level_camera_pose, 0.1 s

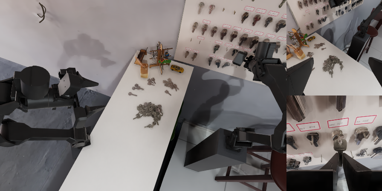R 523 664 515, 40 63 67, 86 0 -51, 4. L -157 481 248, 81 51 30, 36 -1 -93, 86. Camera 883, -2 89 46, 100 2 0
R631666379540563567586500449004 L461620312581551530536499407086

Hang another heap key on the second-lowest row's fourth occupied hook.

R631667379542555573587500450000
